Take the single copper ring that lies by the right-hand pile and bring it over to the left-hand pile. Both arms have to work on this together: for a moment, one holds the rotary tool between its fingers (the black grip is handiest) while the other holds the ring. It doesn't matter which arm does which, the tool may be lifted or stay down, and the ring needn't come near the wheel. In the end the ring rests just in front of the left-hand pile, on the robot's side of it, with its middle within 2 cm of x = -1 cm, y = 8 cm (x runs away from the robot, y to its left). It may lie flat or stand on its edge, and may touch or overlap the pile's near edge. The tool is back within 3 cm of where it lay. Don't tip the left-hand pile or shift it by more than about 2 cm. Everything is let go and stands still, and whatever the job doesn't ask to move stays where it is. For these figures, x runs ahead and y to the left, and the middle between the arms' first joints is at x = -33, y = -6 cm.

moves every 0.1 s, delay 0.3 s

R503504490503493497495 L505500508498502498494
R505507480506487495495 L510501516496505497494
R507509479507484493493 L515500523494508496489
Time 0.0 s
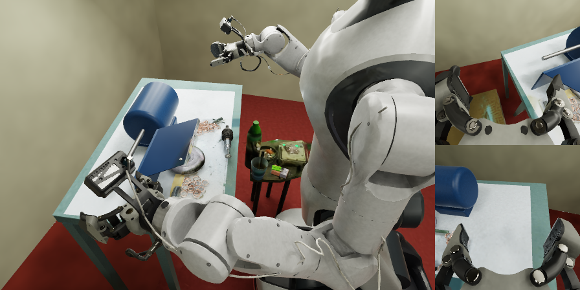C543 R490609490404528499499501600121e615627464 L445602324416528546549501587121e562629307

R507510478507484493495 L517501525493508495492
R507510479508484493493 L518500527493509495487
R507511477507484493495 L518500528493509495491e495491470
R506510478507484493492 L518500527492509495487e493488463
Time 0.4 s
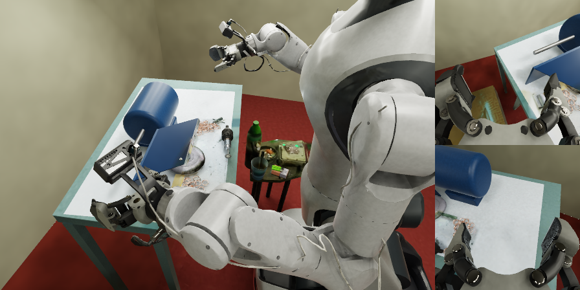C543 R492611482408534483480495598114e616624469 L450603330421536550555504583111e561629304

R506509477507484493495 L520503528491509494492
R506509477508484493493 L520503527492509494487
R506509477508483493495 L519500527493509495491e484485471
R506509477508483493492 L519501526493509495487e483481466
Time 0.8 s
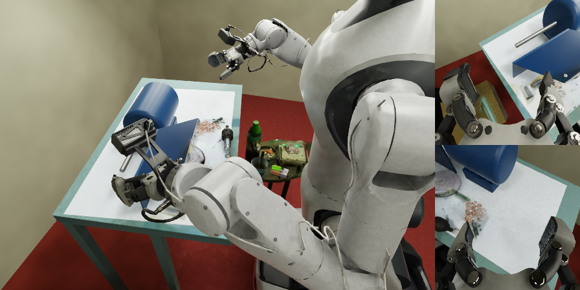C543 R495615473417545467458489590106e617619477 L457604341431547555565507576097e559626295

R506508479508484494495 L520504525492510495492
R507508478507484494493 L521504525492509495488
R507509478507484493495e487473526 L521504525493509495491e476480480
R506509478508483493492e483471526 L521504526493510495487e474476476
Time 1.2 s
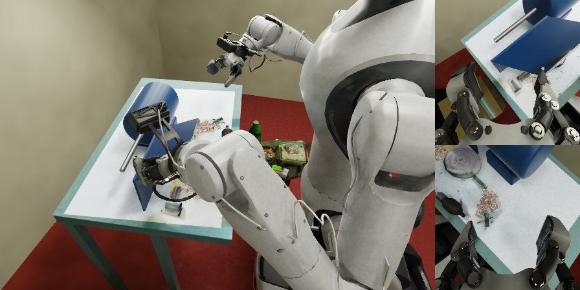C543 R498619463432557454437485576098e613612487 L465605351442558557574508566083e552620285

R507510479508483493495 L521506522491509495491
R506510480508484494493 L522506523492509495487
R506509480508484494495 L522505524493509495491e471475488
R506509479507483494492e472484511 L522507522493509495487e469470487
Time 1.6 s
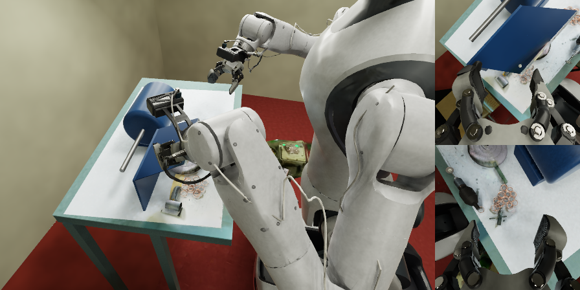C543 R501623453450567445419486558089e607603495 L474607361455569557583508556068e543613279

R505509479507483494495e470485509 L521508520492509495491
R505511481508484494492 L522508521492509495488
R504511481507484495495 L521507521492509495492e468471502
R502506486503490497500 L512504512495505497495e478474497
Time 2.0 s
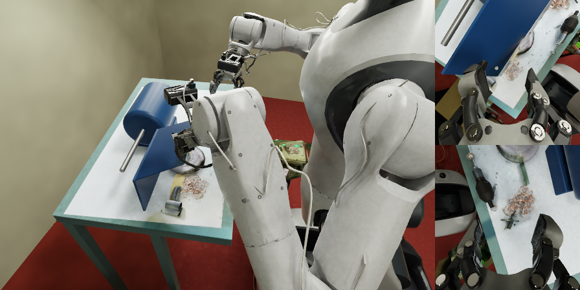C543 R505628445470576443407490536081e597598499 L483610370467577555589506545053e531604276

R501506489503491497495e483488504 L509503510496504498491
R503508490504490497495e481485504 L512504511496505497492
R503509492505490497500 L514504513496506497494e483486508
R501505494503494498500 L508502508497503498500e487483502
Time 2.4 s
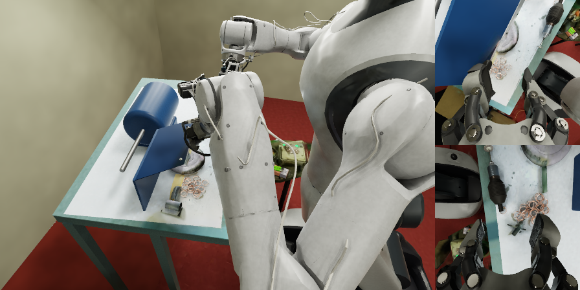C543 R507632438486582445402495517075e587597499 L490613377478583550593504535043e521595277

R501505493501496499495 L504502505498502499494
R502506494501497499495e494489504 L504502505498502499495
R502506494e495486505 L505502505e492487501
R502505498502498499500 L504501505499502499500e491482498
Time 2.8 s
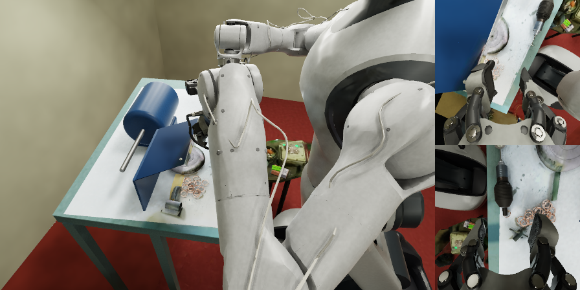C543 R508635436495585448400498506070e581594500 L494614381484586548595502530035e516591280

R502505497 L502501502
R502505496501498499500 L503501503498501499500
R502505495501498499500e494490503 L504501504e493486501
R501504496e495486504 L503501503499501499500e493482497
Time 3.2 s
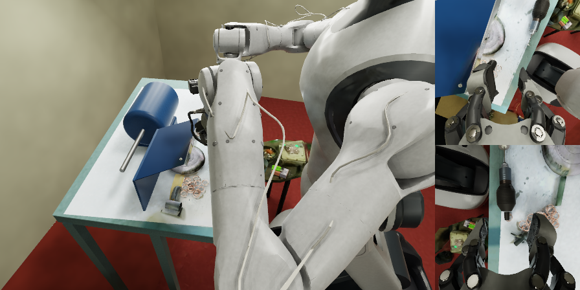C543 R509637433498586448400499503067e580591501 L496615383486587546596501527032e513587280

hold
R499500502
hold
hold
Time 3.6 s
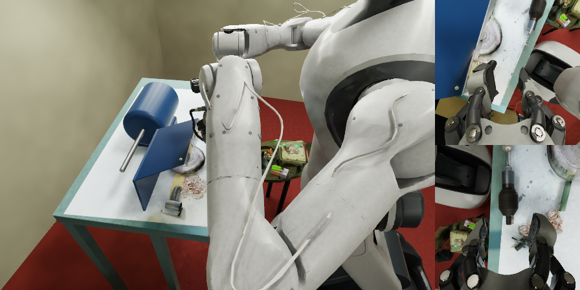C543 R510639431500586449400500501067e578589501 L497615384488588545597500526032e511583280

R499510493500499500500
R499518487
R502521483
R502513488
R502510491500499499493e495499499
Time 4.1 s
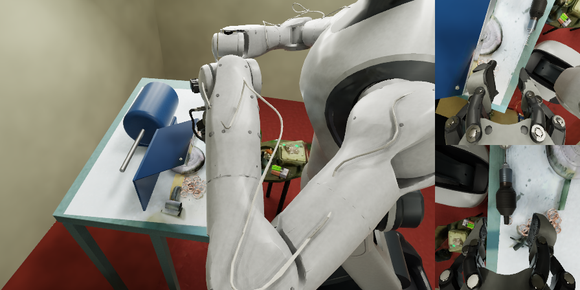C543 R509641431499587450400499501067e577589501 L497615384488588545597500526032e511582280

R501511492500499500493e495498499
R501511493
R500509494
R501508494
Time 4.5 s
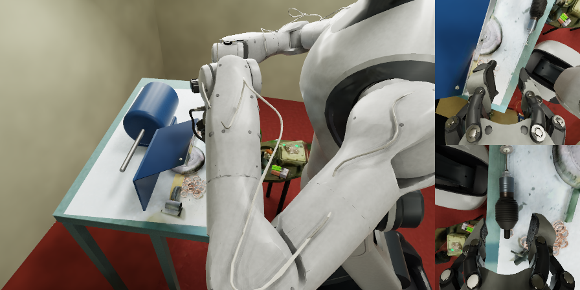C543 R509647427500586450400500500062e576592499 L497615384488589545597500526032e511582280

R501507494
R502507494
R502507494e496497500
R501506495e496494501
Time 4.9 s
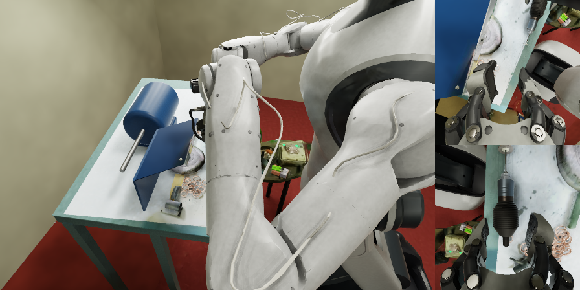C543 R509650425500587450400500500060e575593498 L497615384488589545597500526032e511582280

R500503499500499500460
R500501501500500500460
R500500500500500500460
R500500500500500500460
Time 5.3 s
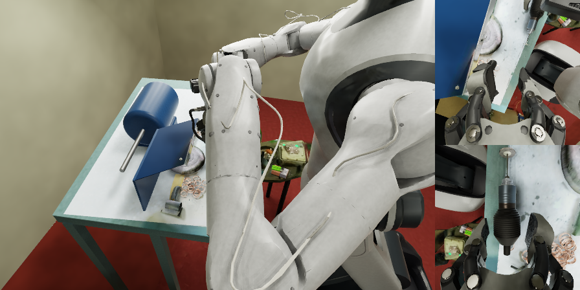C543 R509652423500586449400500499054e574592498 L497615384488589545597500526032e511582280

R501500500500500500460
R501500500500500500460
hold
hold
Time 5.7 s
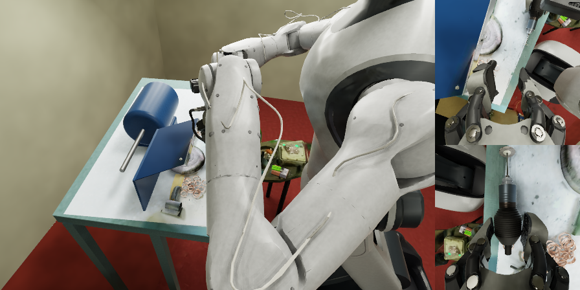C543 R509652423500586449400500499044e574592498 L497615384488589545597500526032e511582280

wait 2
R500486502
R501472504
R500473518 Le498486495
R502482531 Le497481494
R502489534 L498500498
R502493534 L502504510498499500500
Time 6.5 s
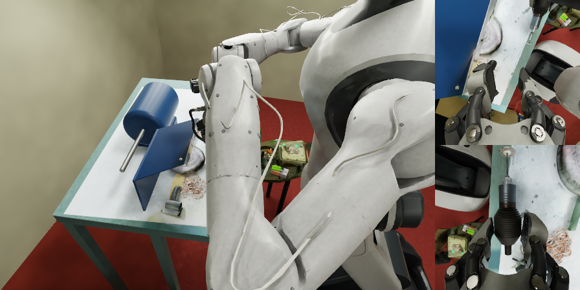C543 R510646424501586449400501499044e575588500 L497615384488588545597500526032e510582280

R504497536 L504508521497497499500
R505498544e504424510 L507509526496498498500e479486528
R503496550e505427504 L506511528493496497500e476479537
R504496553e505433499 L504513530491494496500
